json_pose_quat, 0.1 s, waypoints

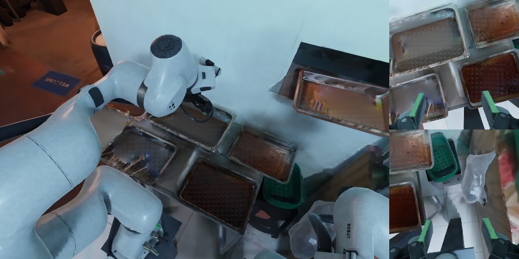R 297 -361 452, 36 -2 -93, -12 -99 -2, 74. L 383 211 513, 41 -1 -91, -24 -97 -10, 83. Camera -90 -27 1066, 53 28 -80, 46 -89 0
{"right": {"position": [0.297, -0.361, 0.452], "rotation": [0.002, -0.981, 0.059, -0.184], "gripper": 0.074}, "left": {"position": [0.383, 0.211, 0.513], "rotation": [0.024, -0.969, 0.127, -0.211], "gripper": 0.083}}

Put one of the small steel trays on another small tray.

{"right": {"position": [0.273, -0.382, 0.432], "rotation": [-0.003, -0.982, 0.061, -0.180], "gripper": 0.070}, "left": {"position": [0.396, 0.167, 0.517], "rotation": [0.018, -0.970, 0.140, -0.197], "gripper": 0.076}}
